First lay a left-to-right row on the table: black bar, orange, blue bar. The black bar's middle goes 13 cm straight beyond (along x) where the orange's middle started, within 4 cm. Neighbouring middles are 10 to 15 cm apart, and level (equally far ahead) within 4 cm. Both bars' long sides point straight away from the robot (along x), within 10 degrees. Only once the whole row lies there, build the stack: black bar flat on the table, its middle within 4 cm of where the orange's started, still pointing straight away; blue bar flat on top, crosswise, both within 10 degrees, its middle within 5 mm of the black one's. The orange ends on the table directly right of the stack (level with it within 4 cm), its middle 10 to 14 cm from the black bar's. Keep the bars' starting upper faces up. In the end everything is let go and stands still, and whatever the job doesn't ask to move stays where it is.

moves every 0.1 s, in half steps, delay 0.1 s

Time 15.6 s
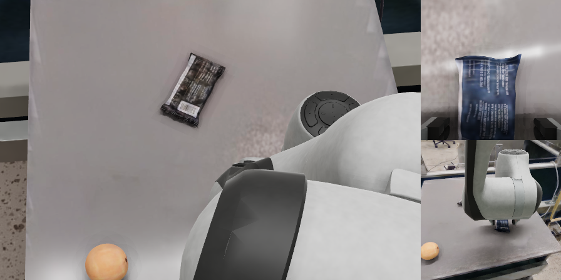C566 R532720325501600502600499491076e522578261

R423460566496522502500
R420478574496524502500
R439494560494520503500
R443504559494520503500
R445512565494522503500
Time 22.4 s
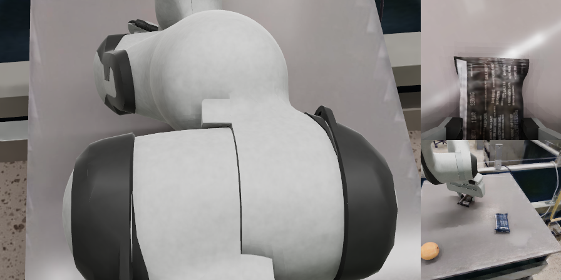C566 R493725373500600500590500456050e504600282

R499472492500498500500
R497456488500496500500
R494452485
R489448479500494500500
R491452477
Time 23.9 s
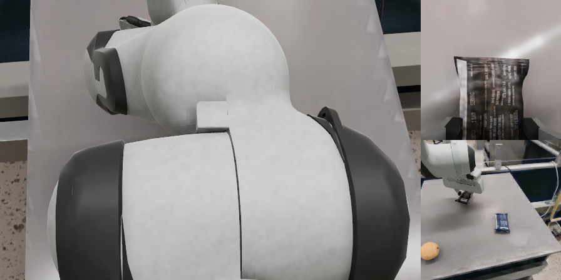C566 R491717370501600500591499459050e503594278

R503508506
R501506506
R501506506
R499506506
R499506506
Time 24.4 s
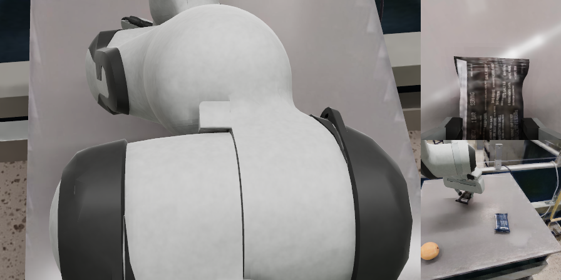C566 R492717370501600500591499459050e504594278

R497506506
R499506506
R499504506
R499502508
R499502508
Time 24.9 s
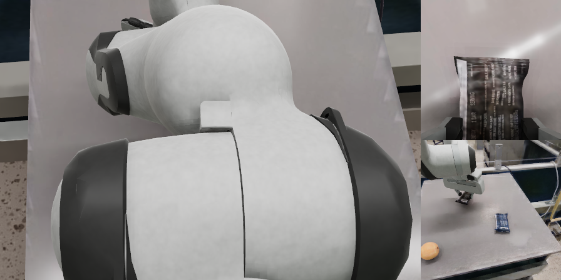C566 R492718370500600500591499459050e504594278

R499500506
hold
hold
hold
hold
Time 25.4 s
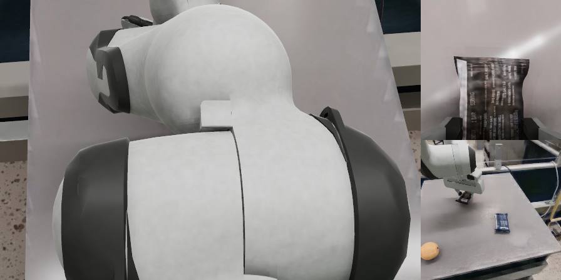C566 R492718371500600500591500459050e504595279

R495490493500498500506
R492480485500496500500
R477476460500490500500
R464470436500484500500
R467470429500484498500
R464472414500484498500
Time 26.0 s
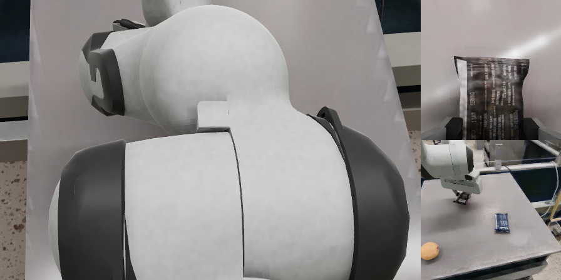C566 R487717367499600499593501465050e503593277

R463474406502482498500
R457478396503478496500
R470480413503482496500
R467482411503482496500
R467482409505482495500
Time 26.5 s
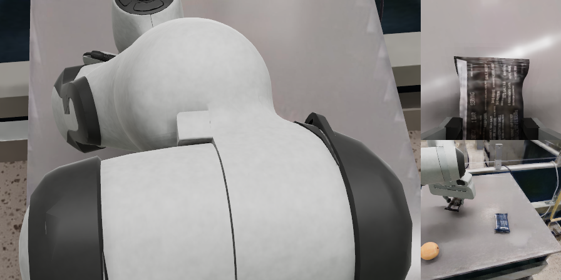C566 R479716355498600497597501475050e501587273

R462482402505480495500
R472482417505484495500
R470486413504484498500
R472488417506484497500
R474492416506482497500
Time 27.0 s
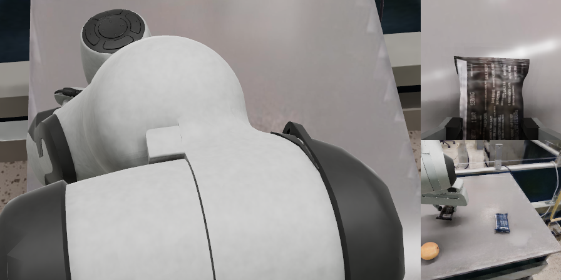C566 R471717343499600498599501485050e498583269

R484492433506486497500
R489498441504490498500
R492500453504494498500
R495504456504494498500
R495504460506496497500
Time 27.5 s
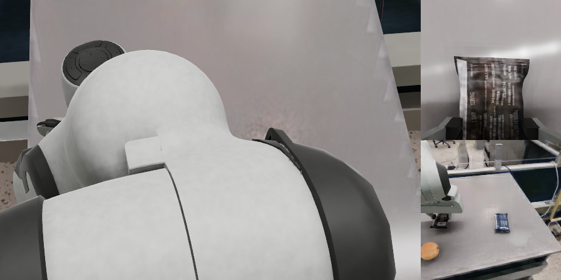C566 R467719335499600498600501491050e497581267

R498508468506496497500
R501510476505498495500
R506512481505500495500
R507512487503502496500
R507514487504502498500
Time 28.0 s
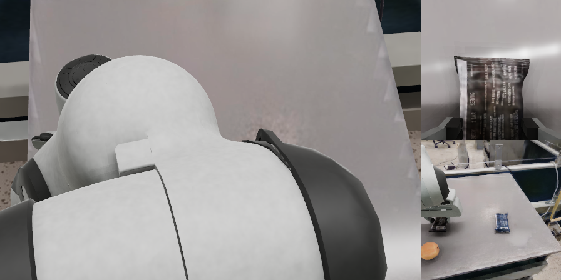C566 R466721332499600498600501494050e496581267

R507516489504504498500
R507514491506504497500
R507514491506504497500
R505510491506502497529
R503506492504502498529
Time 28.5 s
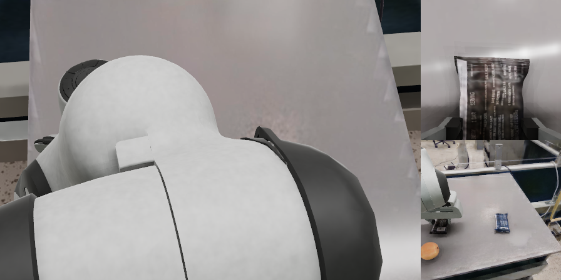C566 R467723332499600498600501494059e495582268

R503504492504502498519
R503504492504504498500
R503504492504504498500
R503504492
R503502490
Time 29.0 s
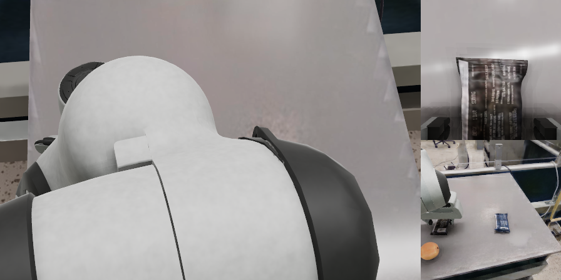C566 R467723332499600499600501493076e495582268

R503500492
R503498496
R504496500
R502496502
R500496502
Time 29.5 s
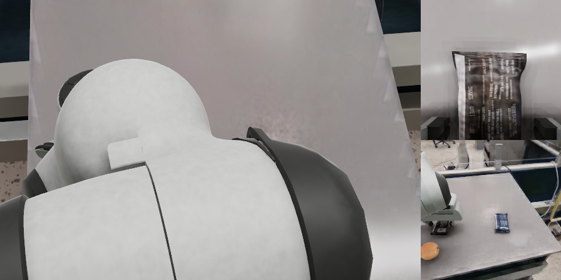C566 R467724331500600500600500492076e494582268

R500496500
R500496500
R500496500
R500496500
R500496500
R500496500
R500496500
R500496500
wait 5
R500486498
R500472498
R499440478
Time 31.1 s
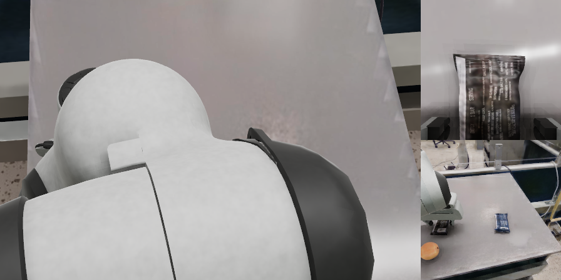C566 R467723331500600501600500492076e495580266

R497414458
R498418430
R499430409
R500448395
R502468413
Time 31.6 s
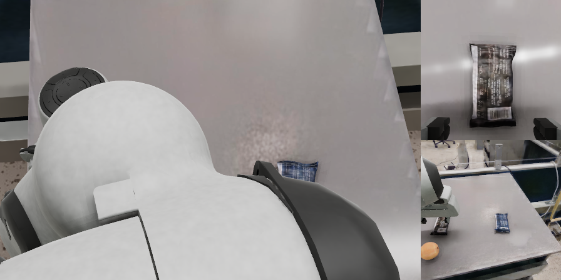C566 R466711322501600501600499494076e495573256

R500480417
R497488428
R494492432
R493494438
R492492449
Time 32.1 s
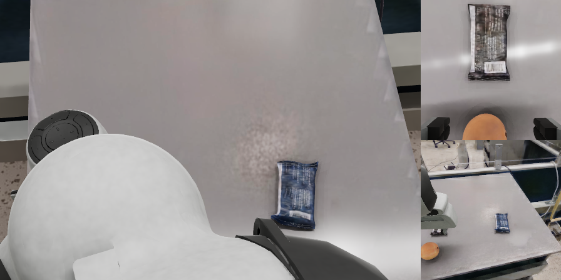C566 R466709308502600499600498494076e496567248

R492492465
R491492473
R491492479
R489494479
R489494479
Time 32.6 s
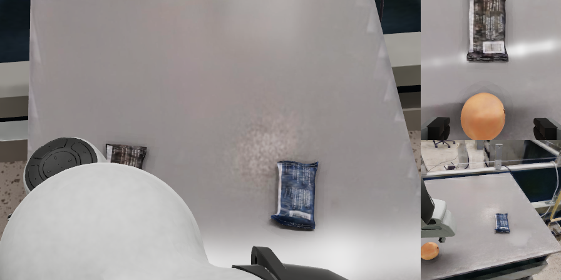C566 R466709302501600499600498493076e496565244

R487494479
R488494481
R488494485
R489494491
R489494495
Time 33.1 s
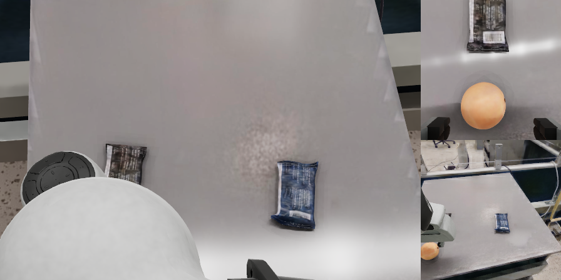C566 R466709298501600499600499493076e495565243

R490494499
R490494501
R490494501
R490494501
R492494501
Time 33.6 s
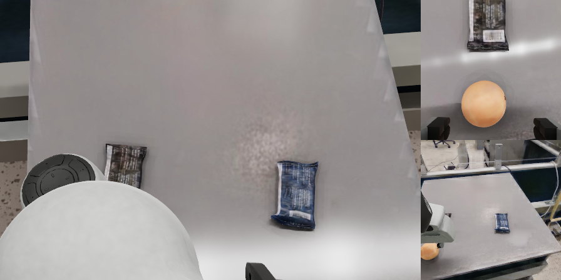C566 R465709298501600499600499492076e495564242

R496496500
hold
hold
hold
hold
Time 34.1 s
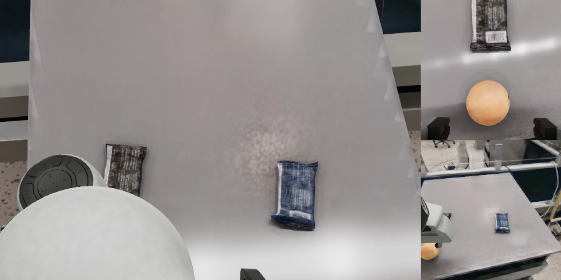C566 R465708298500600500600500491076e495564242

hold
R497508506
R493516511
R491538513
R491562513
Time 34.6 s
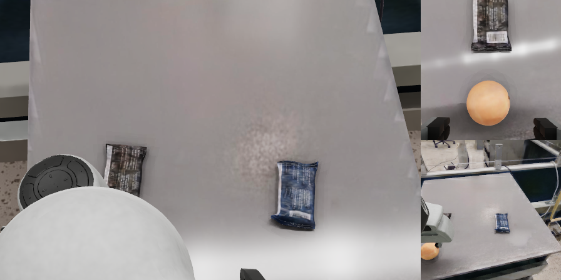C566 R464708298499600500600501492076e495565243

R493578511
R493586511
R493578513
R492566517
R492548519498502496495
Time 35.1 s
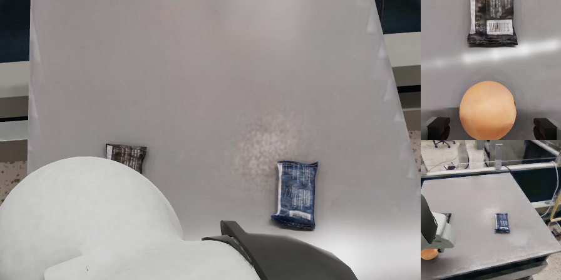C566 R464717297499600500600501493076e492568249

R494536517500502496495
R494526517500502498493
R494522515500502498493
R496522515500502498493
R495522513498502498493
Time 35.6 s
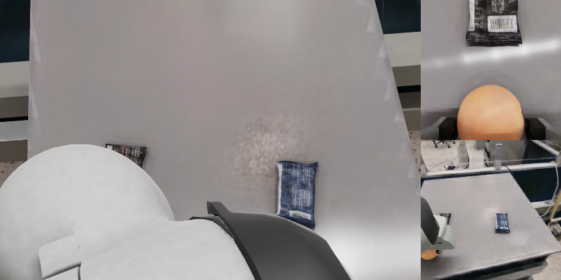C566 R464719298499600501600501493057e491570252

R497522512498502498493
R497518508498500498495
R499514506498500498493
R498510504498500500495
R498512504498500500495
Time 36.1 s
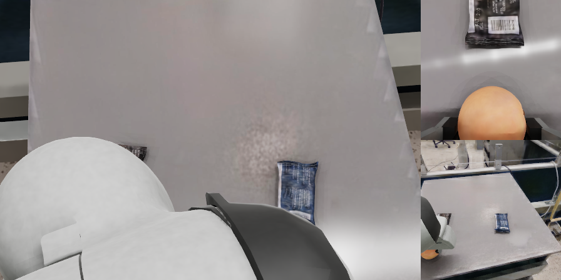C566 R464720299500600501600500492054e491571254

R498504504498500500506
R498496504
R503480508
R505466509
R511462511
R517458508
R519460504
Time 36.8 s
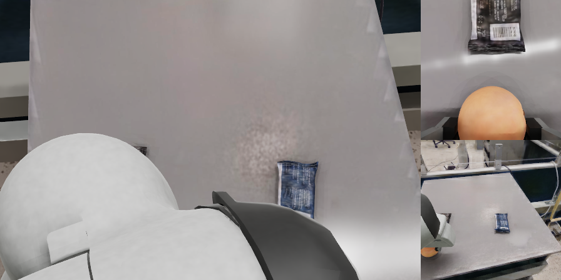C566 R463719301499600501600501491054e492571254

R516464496
R511468493
R509472491
R509472489
R511472489
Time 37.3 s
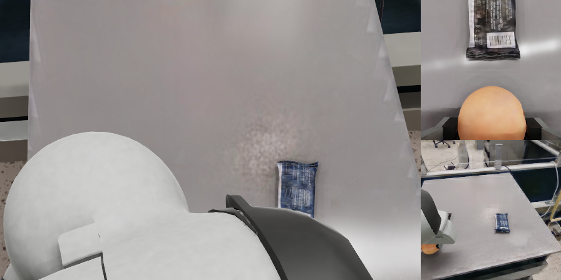C566 R464717302500600500600500491054e493570252

R509474491
R509478493
R507486491
R505494493
R502500496
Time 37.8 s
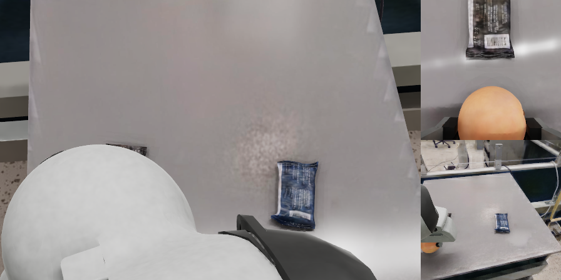C566 R466714301500600500600500492054e494568249

hold
R498504502
R497504504
R497504504
R497504504
R497504504
R497504504
R497504504
R497504504
R503494508
R510486513
R532480530
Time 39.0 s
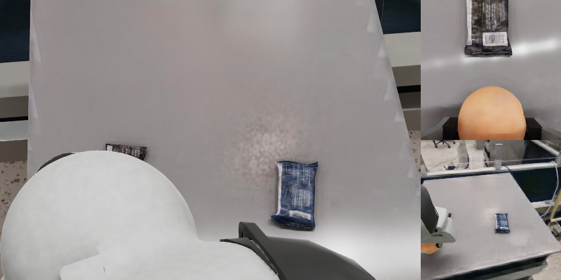C566 R466713301500600500600500492054e495568249

R556476546
R553478538
R562482543
R564486545
R548488535
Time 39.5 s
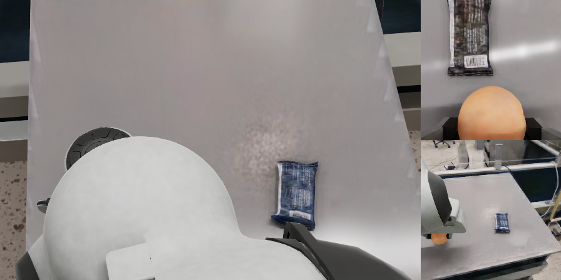C566 R475711309499600501600501492054e499567249

R557492542
R564496547
R553498538
R560504545
R564510551
